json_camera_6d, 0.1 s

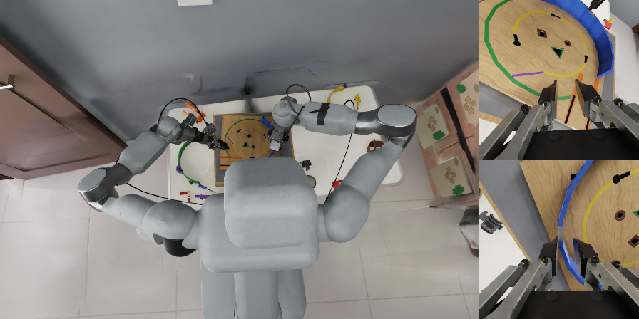R 166 -72 1241, -2 29 96, -94 -33 9, 23. L -63 -64 1248, 75 24 61, 37 62 -69, 24. Camera 1316, 0 -31 -95
{"right": {"position": [0.166, -0.072, 1.241], "rotation": [-0.345, 0.895, -0.282, -0.939, -0.335, 0.085], "gripper": 0.023}, "left": {"position": [-0.063, -0.064, 1.248], "rotation": [0.542, -0.750, -0.378, 0.371, 0.617, -0.694], "gripper": 0.024}}

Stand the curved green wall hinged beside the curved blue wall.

{"right": {"position": [0.168, -0.084, 1.240], "rotation": [-0.369, 0.885, -0.282, -0.928, -0.369, 0.057], "gripper": 0.024}, "left": {"position": [-0.093, -0.055, 1.244], "rotation": [0.482, -0.799, -0.358, 0.459, 0.579, -0.674], "gripper": 0.023}}
